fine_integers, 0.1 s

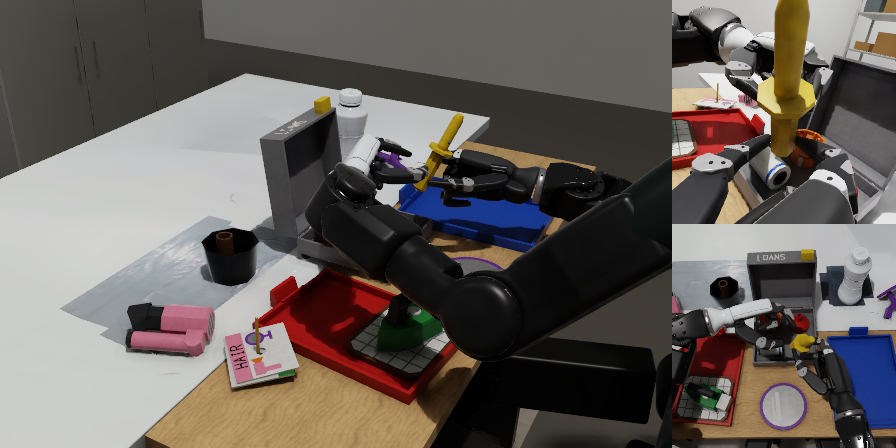R 438 -1 130, 59 81 -4, 80 -58 18, 18, tips 21 72 204, 16 113 201, 3 68 134, -20 76 137, -43 84 138. L 446 20 160, -52 -84 -15, 83 -54 14, 39, tips 6 85 185, 9 144 182, 20 97 133, 42 104 129, 65 111 125. Camera 57 906 578, 45 -76 -48, -86 -51 1
43831,-66,12957,-16574,-10391,-17513,1793,2078,7230,20362,1644,11327,20136,335,6843,13440,-2024,7620,13673,-4303,8445,13797,44628,2028,16008,17774,8334,-14060,3906,567,8479,18501,950,14380,18172,1958,9673,13261,4184,10362,12884,6464,11087,12545

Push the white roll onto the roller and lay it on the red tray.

43834,-70,12957,-16573,-10393,-17512,780,2090,7177,20368,1645,11352,20142,336,6844,13435,-2024,7620,13673,-4303,8445,13796,44566,1953,16049,17809,8366,-13960,4411,575,8536,18491,952,14297,18168,1958,9673,13261,4184,10362,12884,6463,11086,12541
